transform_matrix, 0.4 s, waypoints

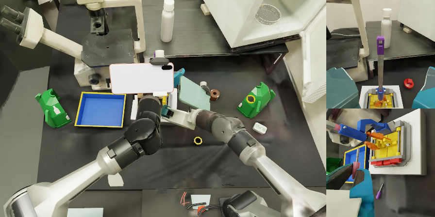R 345 -52 154, 60 46 -66, -13 -75 -65, 9. L 422 -47 297, 92 -18 -34, -19 -98 0, 9. Camera -2 10 846, 45 -10 -89, -12 -99 5
right matrix: 0.793 -0.129 0.596 0.345 -0.470 -0.751 0.463 -0.052 0.388 -0.647 -0.656 0.154; gripper: 0.009
left matrix: 0.333 -0.191 0.923 0.422 -0.061 -0.982 -0.181 -0.047 0.941 0.004 -0.339 0.297; gripper: 0.009

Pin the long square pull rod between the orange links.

right matrix: 0.791 -0.125 0.599 0.344 -0.469 -0.753 0.462 -0.052 0.393 -0.646 -0.654 0.147; gripper: 0.003
left matrix: 0.331 -0.195 0.923 0.422 -0.062 -0.981 -0.185 -0.048 0.942 0.004 -0.337 0.286; gripper: 0.002
